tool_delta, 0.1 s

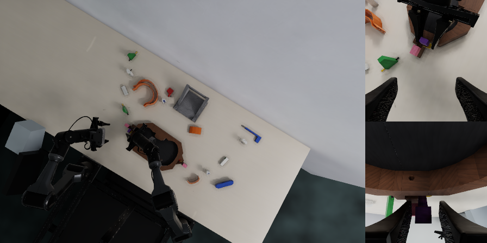R -293 1266 48, -63 66 41, -55 -1 -83, 36. L -392 1166 41, 48 87 13, -11 21 -97, 80. Camera 1314, -1 100 8, 100 1 0

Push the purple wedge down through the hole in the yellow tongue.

R507500492499501501501 L500500500500500500501
